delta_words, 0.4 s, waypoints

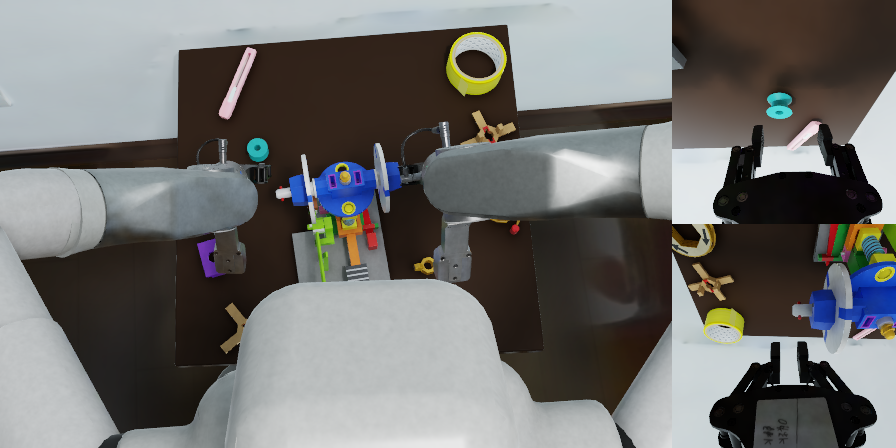R 122 1057 388, -6 93 38, -99 0 -15, 15. L -143 1204 442, 4 89 45, -100 4 2, 49. Camera 1291, 0 96 28, 100 0 0

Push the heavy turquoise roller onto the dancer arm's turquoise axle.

R right 52 down 17 near 12 tipaway 0 close 1 L right 11 down 29 away 38 tipaway 4 cw 5 tipleft 2 open 1
